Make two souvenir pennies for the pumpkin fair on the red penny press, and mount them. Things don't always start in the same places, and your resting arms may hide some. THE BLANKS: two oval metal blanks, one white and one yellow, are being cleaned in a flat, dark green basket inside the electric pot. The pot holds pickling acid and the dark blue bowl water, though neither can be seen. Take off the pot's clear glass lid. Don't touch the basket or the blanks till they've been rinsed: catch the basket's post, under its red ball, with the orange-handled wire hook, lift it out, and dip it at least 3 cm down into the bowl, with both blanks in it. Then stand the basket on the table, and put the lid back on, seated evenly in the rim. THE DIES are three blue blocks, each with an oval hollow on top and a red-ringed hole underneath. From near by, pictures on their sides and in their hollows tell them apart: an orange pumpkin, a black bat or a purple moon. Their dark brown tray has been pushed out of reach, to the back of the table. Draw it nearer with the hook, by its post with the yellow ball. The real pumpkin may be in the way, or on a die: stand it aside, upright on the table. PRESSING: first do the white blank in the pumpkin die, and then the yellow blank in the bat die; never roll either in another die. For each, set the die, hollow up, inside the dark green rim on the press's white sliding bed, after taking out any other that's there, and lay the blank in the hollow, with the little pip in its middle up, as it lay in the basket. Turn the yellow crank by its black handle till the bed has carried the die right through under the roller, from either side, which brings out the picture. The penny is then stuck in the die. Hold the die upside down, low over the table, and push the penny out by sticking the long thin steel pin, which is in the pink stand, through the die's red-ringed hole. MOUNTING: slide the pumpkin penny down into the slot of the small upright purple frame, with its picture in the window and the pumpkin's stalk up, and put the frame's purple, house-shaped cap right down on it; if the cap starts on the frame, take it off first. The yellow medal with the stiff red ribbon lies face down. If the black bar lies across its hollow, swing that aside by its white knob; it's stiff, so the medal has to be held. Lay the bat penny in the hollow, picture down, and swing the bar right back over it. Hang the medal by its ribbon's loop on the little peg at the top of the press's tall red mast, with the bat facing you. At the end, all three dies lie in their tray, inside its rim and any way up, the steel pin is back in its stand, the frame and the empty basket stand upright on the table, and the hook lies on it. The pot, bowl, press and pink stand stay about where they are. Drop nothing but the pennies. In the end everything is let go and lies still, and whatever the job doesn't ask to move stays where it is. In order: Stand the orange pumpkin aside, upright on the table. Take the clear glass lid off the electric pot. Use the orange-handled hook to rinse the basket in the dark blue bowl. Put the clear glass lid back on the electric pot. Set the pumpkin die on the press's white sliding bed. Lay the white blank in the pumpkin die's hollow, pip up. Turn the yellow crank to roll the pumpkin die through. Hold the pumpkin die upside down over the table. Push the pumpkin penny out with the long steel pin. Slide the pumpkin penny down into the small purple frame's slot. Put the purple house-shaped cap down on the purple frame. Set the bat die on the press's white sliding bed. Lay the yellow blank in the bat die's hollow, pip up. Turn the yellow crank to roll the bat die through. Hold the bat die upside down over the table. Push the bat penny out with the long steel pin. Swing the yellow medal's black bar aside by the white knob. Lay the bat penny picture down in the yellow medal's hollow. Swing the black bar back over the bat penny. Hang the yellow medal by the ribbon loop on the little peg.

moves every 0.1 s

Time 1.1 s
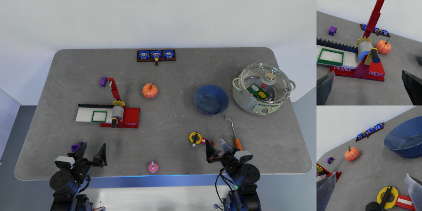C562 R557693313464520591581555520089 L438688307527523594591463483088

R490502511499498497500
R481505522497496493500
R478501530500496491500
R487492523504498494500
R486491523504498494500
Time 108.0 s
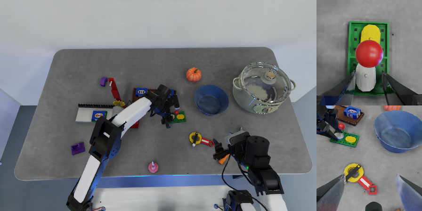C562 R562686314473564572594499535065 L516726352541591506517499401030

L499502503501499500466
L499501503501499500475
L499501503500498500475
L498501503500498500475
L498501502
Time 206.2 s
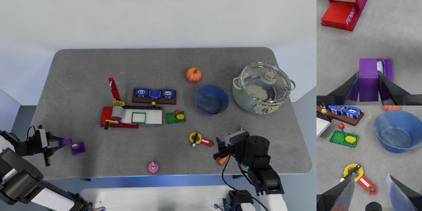C562 R562686314474564572594499535040 L399706313561570537533520408023

L517505493
L513507495
L509508497
L503510499
L500510501
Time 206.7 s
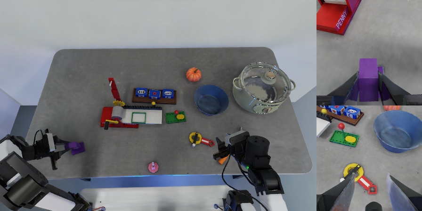C562 R562686314474564572594499535040 L404709311561570537533521408023

L499511502
L500512502
L500508502
L500504502
L500502503
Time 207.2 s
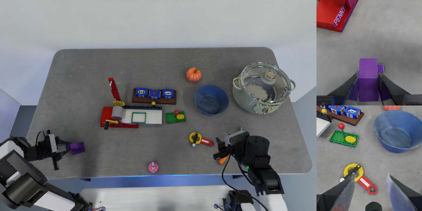C562 R562686314474564572594499535040 L404712311560570537533521408023

L501502504
L502502506495500502490
L502503507490500503490
L501504506486499504490
L500505504485499504490
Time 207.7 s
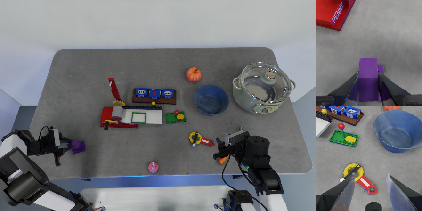C562 R562686314474564572594499535040 L406713314559576529531511406023

L499505502486499504490
L499505501488499503490
L499505500493499502490
L498505499496499501490
L498504500
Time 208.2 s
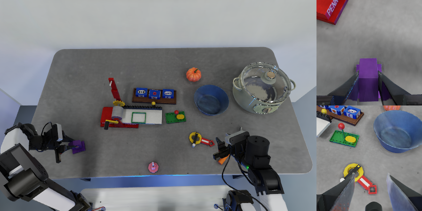C562 R562686314474564572594499535040 L406714314557580520532501405023

L498503500
L498503499
L498503499
L498503499
L498503499
L498503499
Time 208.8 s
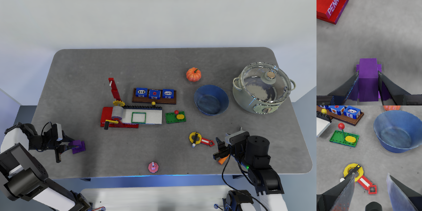C562 R562686314474564572594499535040 L406714314557580520533500406023

L499503500
L499503500
L499503500
L499502499
L499502499
L499502499
L499502499
L499502499
L499502499
L499502499
L499502499500500501519
L499502499500500501519
L500501499500500501516
L503496502
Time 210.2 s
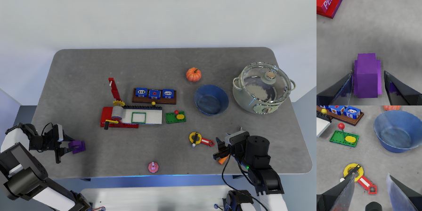C562 R562686314474564572594499535040 L405716314555581518532500405040

L503496502
L502496502
L502497501
L506479502
L510460504500498500500
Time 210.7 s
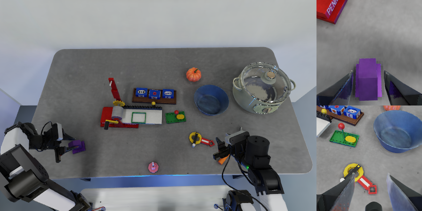C562 R562686314474564572594499535040 L406711315555581520533501405040

L520461509499494500500
L528473510498491499500
L532481513498490499500
L519489510499493500500
L519491511499492500526
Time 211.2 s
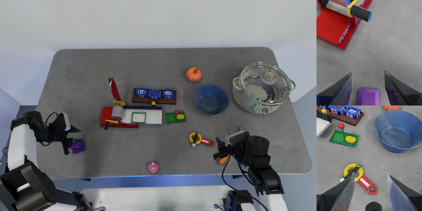C562 R562686314474564572594499535040 L418699319553581524542499409045

L523489513499491500526
L530485516500490501515
L530487517500489501500
L530490518499488501500
L529492519499488501500
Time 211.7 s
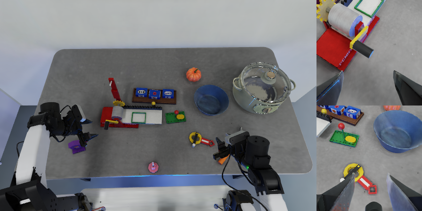C562 R562686314474564572594499535040 L433694325550581529553497415065

L530494520500488502500
L530496521500488502500
L530497522501488502500
L530497523501488501500
L531497524502488501500
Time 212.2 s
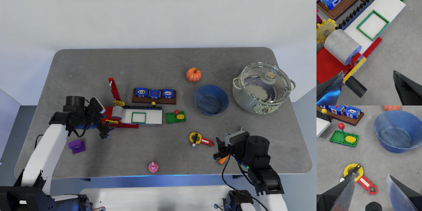C562 R562686314474564572594499535040 L449693333545583533565496424065

L532497525502488501500
L519497519503491501500
L519497519503491501500
L525496522502490501500
L533496524502489501500
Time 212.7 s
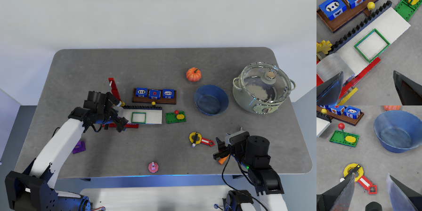C562 R562686314474564572594499535040 L463694339539584537574496432065

L519496519503492501500
L520496519503491500500
L526496522503490501500
L535496524503490500500
L520496518503492500500
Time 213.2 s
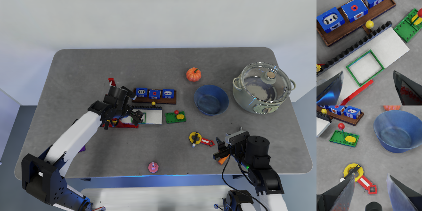C562 R562686314474564572594499535040 L475694346534585540581496441065

L520496519503491500500
L526496523503490501500
L533498523502490501500
L530501525501488501500
L526503529501486501500
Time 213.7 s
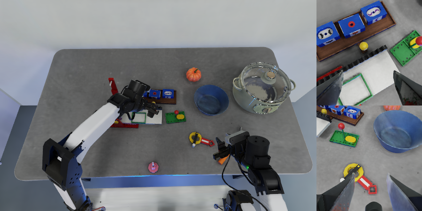C562 R562686314474564572594499535040 L489694355527586544588496452065

L517503524502488501500
L509507527502488501500
L506510534502486501500
L498516538502485501500
L488518537501486502500
